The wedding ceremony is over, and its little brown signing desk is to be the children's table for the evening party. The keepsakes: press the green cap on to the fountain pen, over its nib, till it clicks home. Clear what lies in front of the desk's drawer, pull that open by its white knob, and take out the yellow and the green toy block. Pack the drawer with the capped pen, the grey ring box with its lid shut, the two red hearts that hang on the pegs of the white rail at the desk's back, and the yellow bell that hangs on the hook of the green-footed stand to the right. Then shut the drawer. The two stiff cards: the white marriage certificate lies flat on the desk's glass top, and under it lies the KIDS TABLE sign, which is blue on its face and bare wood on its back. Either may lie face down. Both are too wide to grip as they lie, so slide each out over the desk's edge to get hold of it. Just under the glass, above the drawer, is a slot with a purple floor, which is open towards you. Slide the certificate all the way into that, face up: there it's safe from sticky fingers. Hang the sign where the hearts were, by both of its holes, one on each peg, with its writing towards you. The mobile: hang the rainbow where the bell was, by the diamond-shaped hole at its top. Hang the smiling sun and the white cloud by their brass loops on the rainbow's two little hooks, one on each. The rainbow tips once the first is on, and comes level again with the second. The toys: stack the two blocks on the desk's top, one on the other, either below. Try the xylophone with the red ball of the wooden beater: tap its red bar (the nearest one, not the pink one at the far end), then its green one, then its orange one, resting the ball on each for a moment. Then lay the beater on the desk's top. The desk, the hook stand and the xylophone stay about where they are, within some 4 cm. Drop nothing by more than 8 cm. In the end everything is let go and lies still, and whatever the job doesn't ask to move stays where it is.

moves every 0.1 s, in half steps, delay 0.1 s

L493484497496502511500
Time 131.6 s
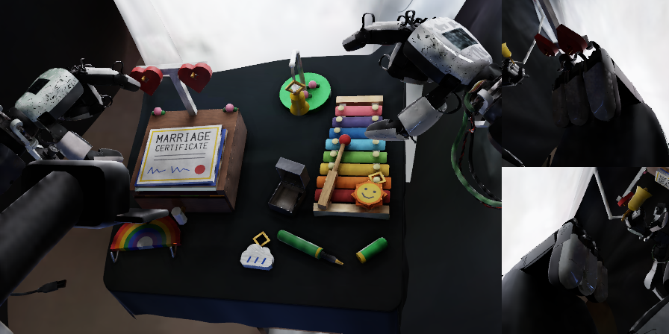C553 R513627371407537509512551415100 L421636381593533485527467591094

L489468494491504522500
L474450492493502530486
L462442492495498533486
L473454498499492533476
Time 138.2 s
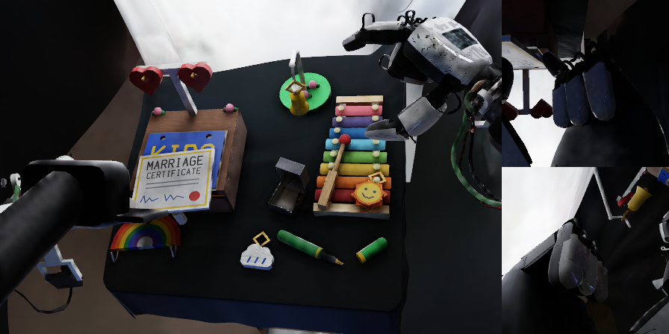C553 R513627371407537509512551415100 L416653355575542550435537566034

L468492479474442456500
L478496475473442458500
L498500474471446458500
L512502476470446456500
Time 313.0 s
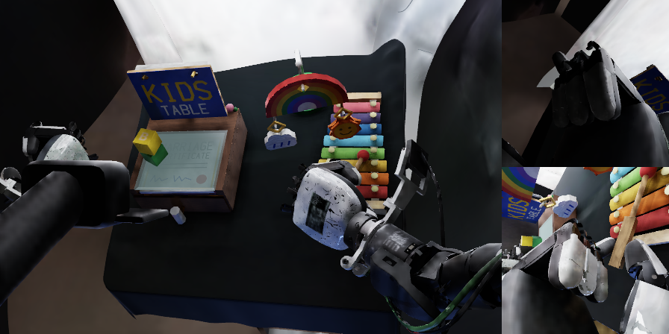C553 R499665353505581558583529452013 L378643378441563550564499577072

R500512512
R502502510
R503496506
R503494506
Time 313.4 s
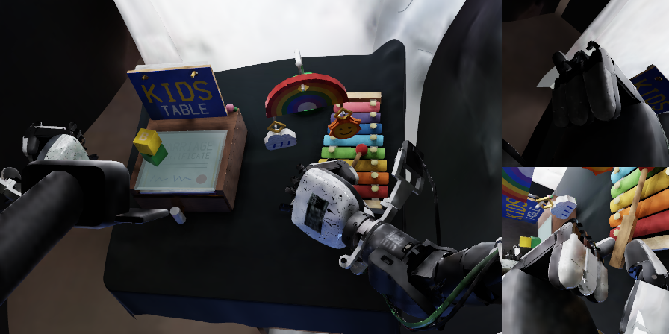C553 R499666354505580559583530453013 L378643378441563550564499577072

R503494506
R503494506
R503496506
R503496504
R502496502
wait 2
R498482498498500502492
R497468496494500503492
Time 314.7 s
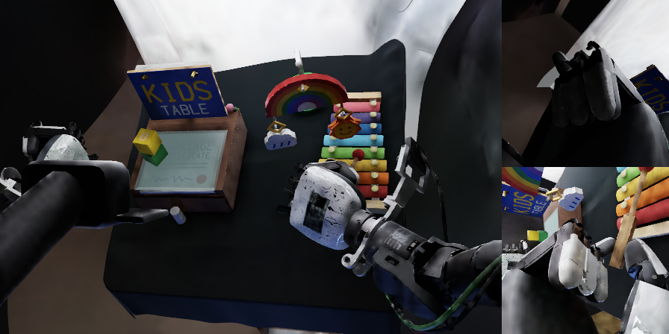C553 R498662349500584555583530453013 L378643378441563550564499577072

R497524470
R496534487
R493524495
R496510499
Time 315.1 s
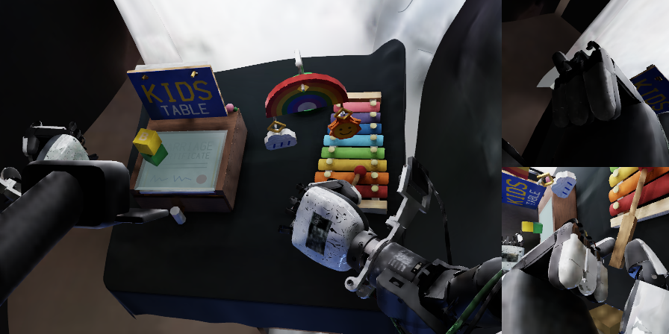C553 R498665344500584554584529454013 L378643378441563550564499577072

R498504498
R498504498
R498504498
R498502498
R499502496
R499502496
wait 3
R498480488
R496456476
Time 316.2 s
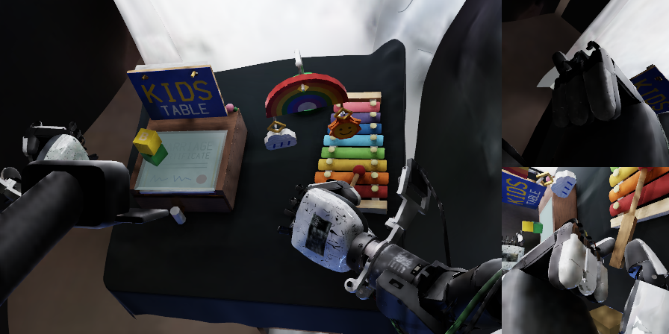C553 R497665344500584555583530454013 L378643378441563550564499577072

R480446463500490500492
R466442457502478502492
R444442471504456497492
R429442489505438493492
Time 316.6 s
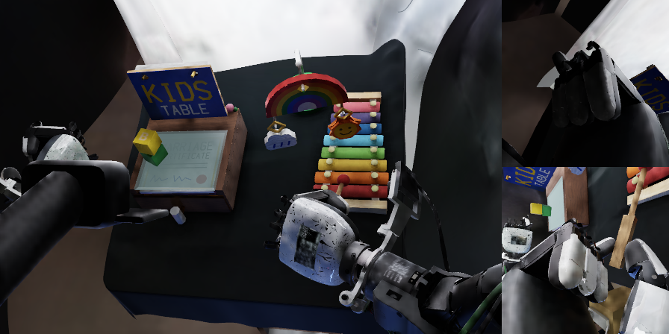C553 R491659335492586550588530463013 L378643378441563550564499577072

R423440511518434489492
R418444522528438487492
R417468562534446486492
R409484598543450489492
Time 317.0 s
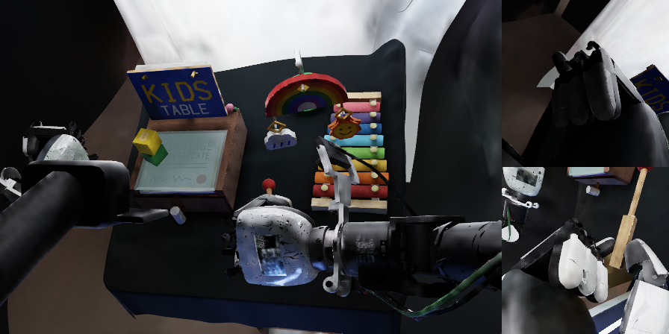C553 R474650333475585547597524508013 L378643378441563550564499577072

R409494625539454489492
R406494631532458487492
R410498618526458488492
R413504602520456489492
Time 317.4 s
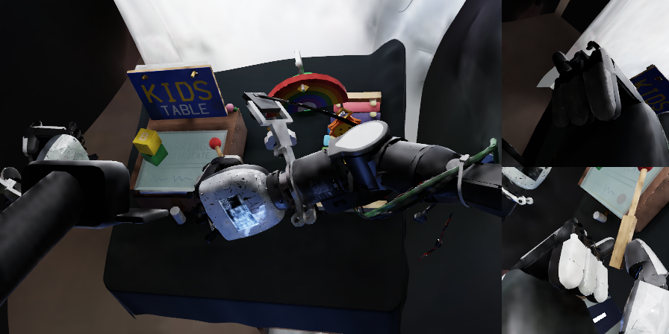C553 R461650355470577556592508538013 L378643378441563550564499577072

R430510568511462490492
R442512544505470493492
R463506518502482498492
R478500504502490502492
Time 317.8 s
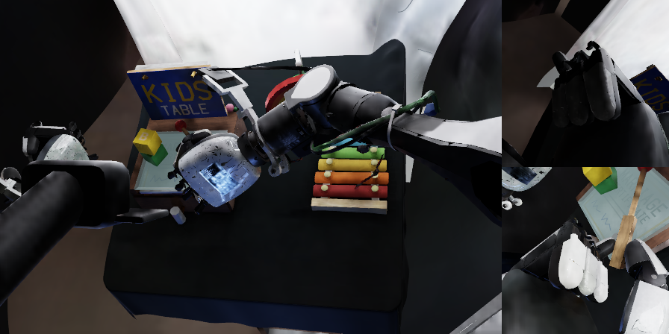C553 R451653368464576554582499557013 L378643378441563550564499577072

R492496499
R500496502
R502496502
R500496502
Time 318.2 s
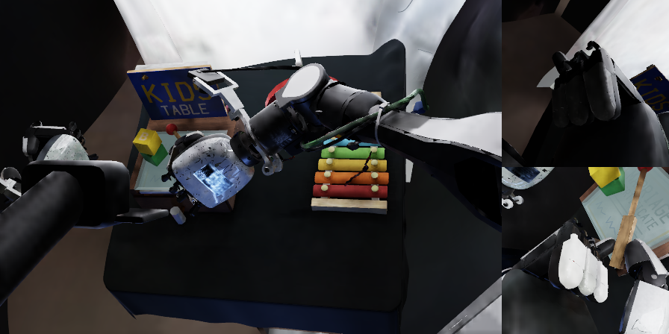C553 R449653368462576553581499559013 L378643378441563550564499577072

hold
hold
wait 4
R498506502
R499514506
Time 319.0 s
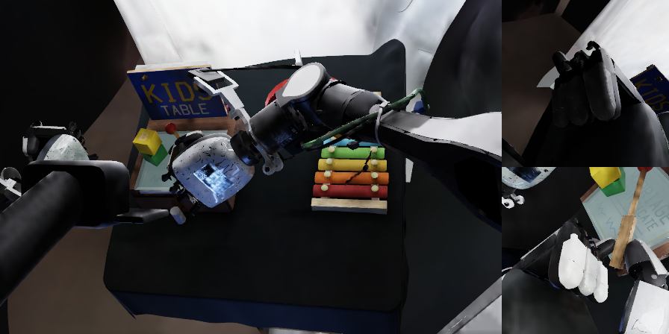C553 R449653368462575554580499559013 L378643378441563550564499577072

R499522506
R498522500
R497516496498500498526
R497508496498500498526
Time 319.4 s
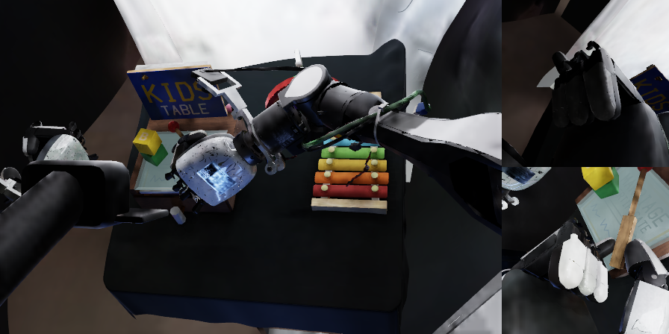C553 R449655369462575554581498559013 L378643378441563550564499577072

R498504498498500500517
R498502498500500500511
R500502498500500498508
R500502498500500498506
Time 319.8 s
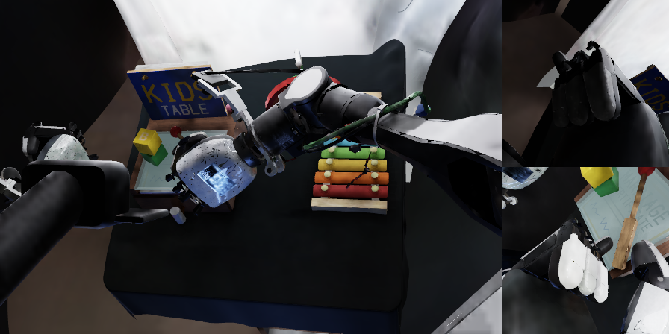C553 R449656369462575554581499559026 L378643378441563550564499577072

R500502498500500500505
R500502498500500500505
R500502500500500500505
R500500502500500500505
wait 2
R497476496
R497452496
R519438470493498495500
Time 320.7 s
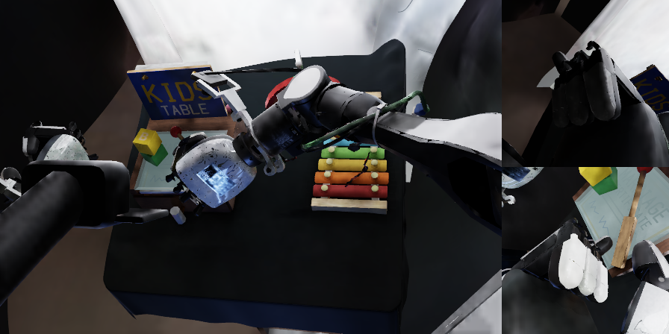C553 R449655369463576553581498559027 L378643378441563550564499577072

R545438444484496490500
R589458437483498485500
R623474445487506480500
R645490460490514479500
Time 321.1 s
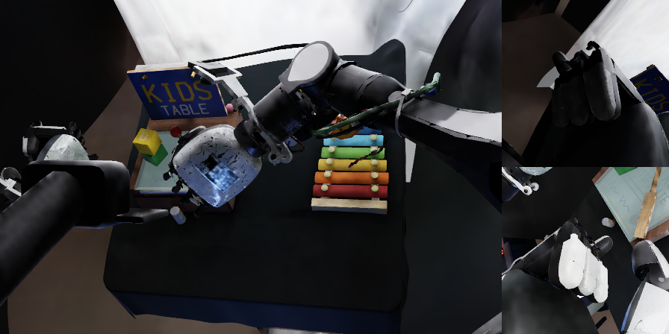C553 R457645359469584544580499560027 L378643378441563550564499577072

R653498467494516479500
R654502462496520476500
R651504457498522476500
R648500451498522478500
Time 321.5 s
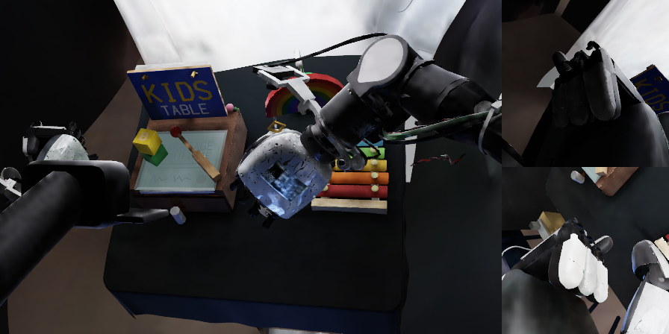C553 R484646351487590541584488553027 L378643378441563550564499577072

R648500449496522476500
R648500449496522476500
R646500451498522478500
R631500456499520482500
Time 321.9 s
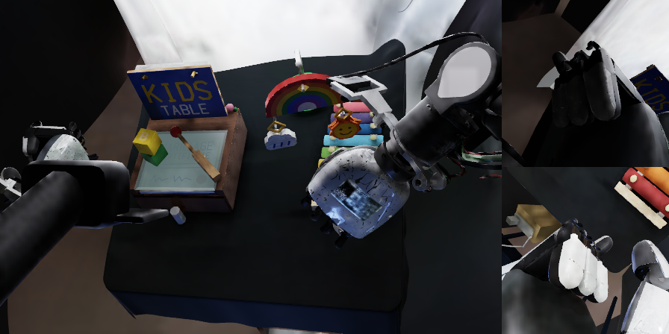C553 R510646341506592539587476543027 L378643378441563550564499577072

R617500458497520484500
R587500465498516488500
R564500473499512492500
R534498484499506496500
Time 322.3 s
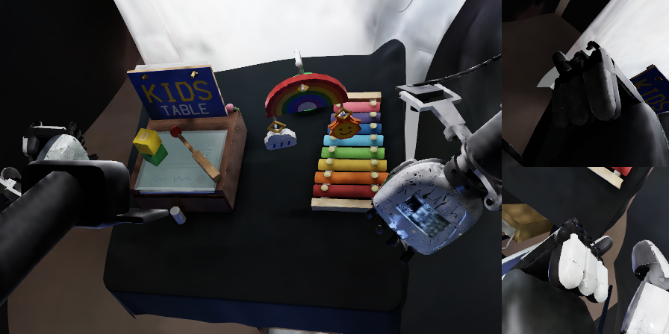C553 R529647334520591537588467534027 L378643378441563550564499577072

R515498493
R504498497
hold
hold
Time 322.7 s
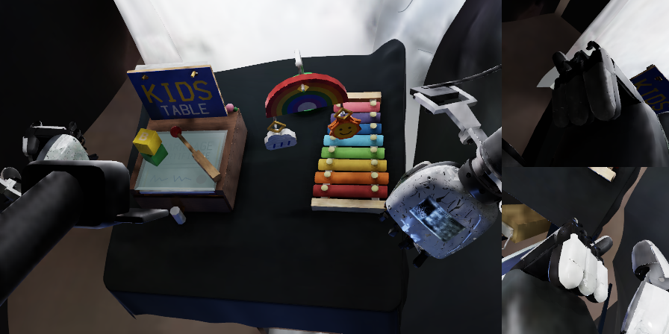C553 R532647333521591537588466533027 L378643378441563550564499577072

hold
hold
hold
hold
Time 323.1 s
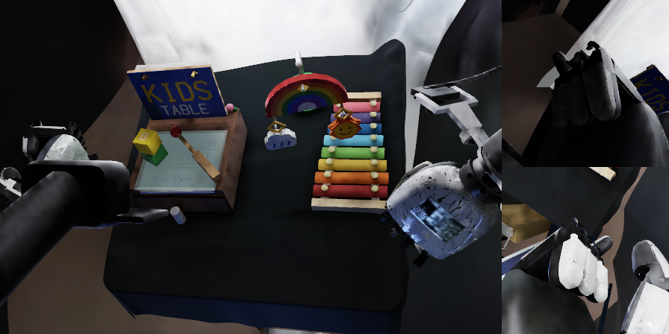C553 R532646333521591537588466533027 L378643378441563550564499577072

hold
hold
hold
hold
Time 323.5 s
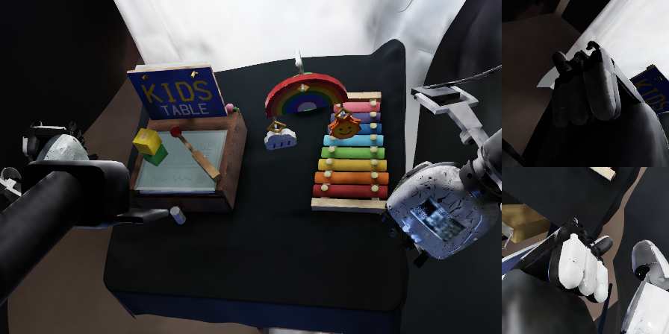C553 R532646333521591537588466533027 L378643378441563550564499577072

hold
hold
hold
hold
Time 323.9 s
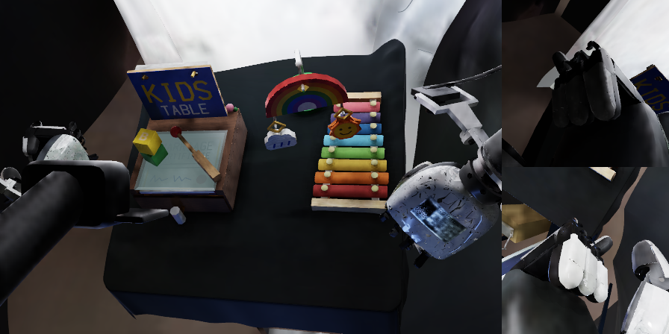C553 R532646333521591537588466533027 L378643378441563550564499577072

done
